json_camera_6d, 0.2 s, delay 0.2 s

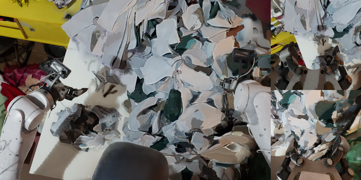R 338 -24 1145, 7 -21 98, 99 12 -4, 121. L -229 -41 1280, 51 -47 72, 79 59 -17, 114. Camera 1403, 0 -39 -92
{"right": {"position": [0.338, -0.024, 1.145], "rotation": [0.112, -0.970, -0.217, 0.991, 0.124, -0.044], "gripper": 0.121}, "left": {"position": [-0.229, -0.041, 1.280], "rotation": [0.341, -0.660, -0.670, 0.791, 0.586, -0.174], "gripper": 0.114}}

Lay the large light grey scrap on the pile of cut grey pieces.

{"right": {"position": [0.338, -0.024, 1.145], "rotation": [0.112, -0.970, -0.217, 0.991, 0.124, -0.044], "gripper": 0.121}, "left": {"position": [-0.183, -0.047, 1.301], "rotation": [0.403, -0.437, -0.804, 0.653, 0.753, -0.082], "gripper": 0.101}}
